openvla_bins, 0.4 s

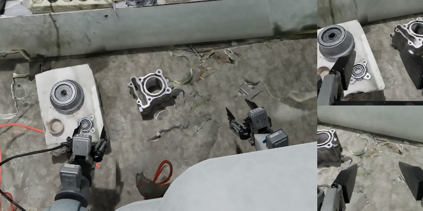R 227 1 994, -29 -59 76, 92 -40 4, 61. L -185 60 961, 4 -64 76, 100 9 2, 62. Camera 1184, 0 -25 -97

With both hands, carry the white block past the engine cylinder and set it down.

84 126 132 138 125 88 0 101 136 130 121 117 163 0
